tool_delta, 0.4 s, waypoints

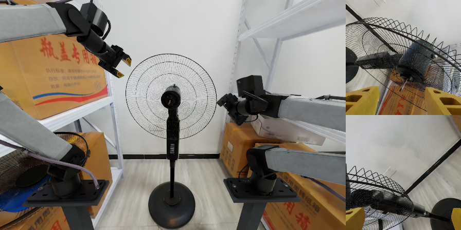R 262 167 567, 1 35 94, 68 68 -26, 82. L -215 -11 593, 31 50 81, 55 -79 28, 44. Camera 1127, 0 32 95, 100 -2 0

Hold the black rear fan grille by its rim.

R394379539538481524499 L476553501471511448499
